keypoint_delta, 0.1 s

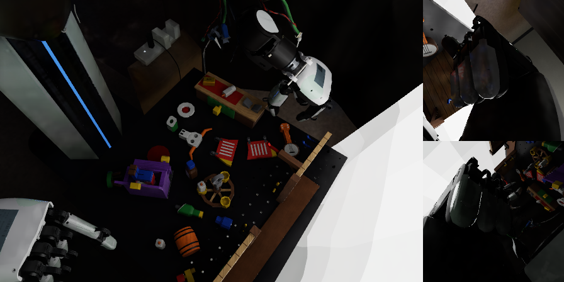R -201 451 69, 40 82 40, -92 38 14, 95, tips 34 132 70, 35 10 80, 24 75 5, 40 72 -8, 55 71 -20. L 188 596 400, -21 91 -35, 97 16 -17, 46, tips 17 -107 82, 17 -35 85, 14 -73 18, 31 -74 7, 48 -74 -3. Camera 665, 0 88 48, 100 0 0

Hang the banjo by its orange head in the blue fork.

L489508501516500508529509491t500502500i500498500
